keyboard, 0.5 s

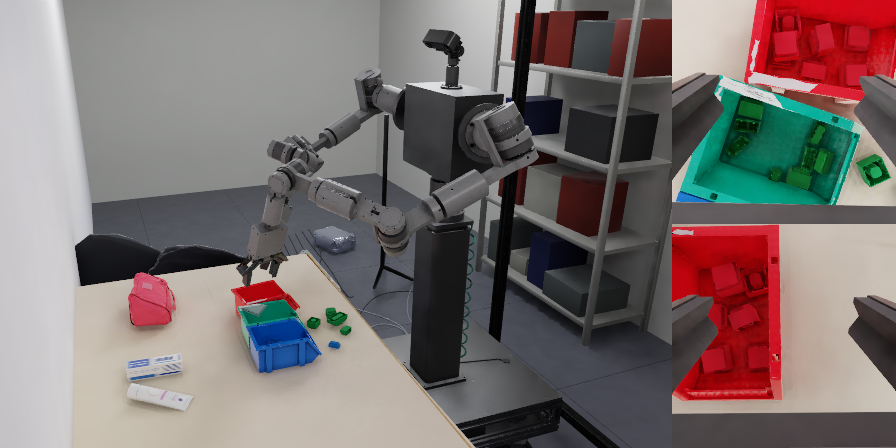R -240 754 1710, -37 90 -23, -48 2 87, 74. L -217 740 1569, -22 92 34, 79 -4 62, 74. Camera 896, 0 34 94, 100 0 0

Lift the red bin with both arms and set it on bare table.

L> a51 r4 w14 k2 e7 j8
